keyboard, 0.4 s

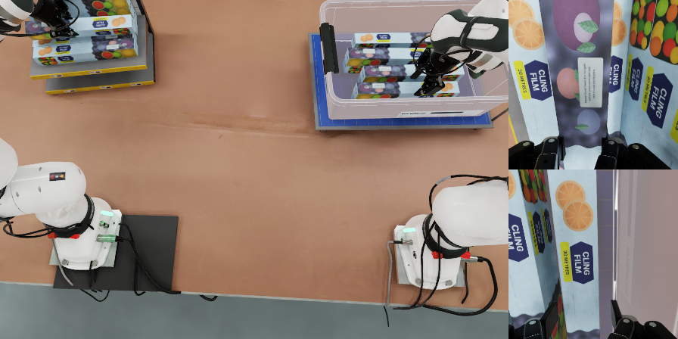R 515 983 626, -21 98 -5, 2 -5 -100, 62. L -578 939 811, 23 94 26, -11 -24 96, 37. Camera 1142, 0 94 33, 100 0 0

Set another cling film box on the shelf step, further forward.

R> s1 x1 L> f1 w2 x37
